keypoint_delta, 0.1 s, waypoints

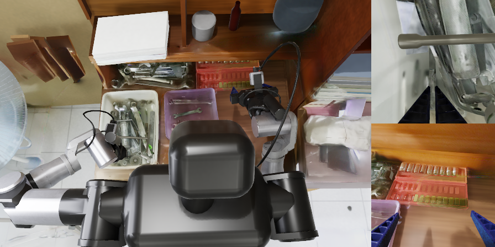R 220 1016 487, -14 60 79, 99 0 17, 103. L -305 1193 264, -4 98 18, 100 5 -7, 9. Camera 1210, -1 95 32, 100 1 0

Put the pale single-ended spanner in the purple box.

L506491492469499500487497492
